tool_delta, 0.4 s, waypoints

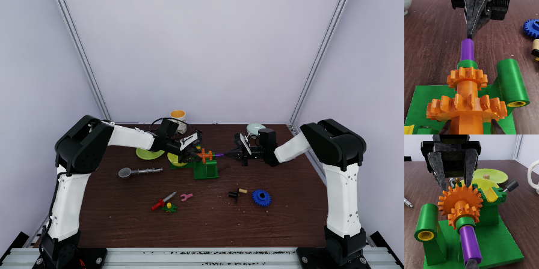R 114 569 557, -97 20 11, 11 -1 99, 0. L -10 573 548, 86 50 6, 8 -1 -100, 33. Camera 665, 0 63 77, 100 -1 0

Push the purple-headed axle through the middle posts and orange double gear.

R497500515499499502500 L500500500500500500499
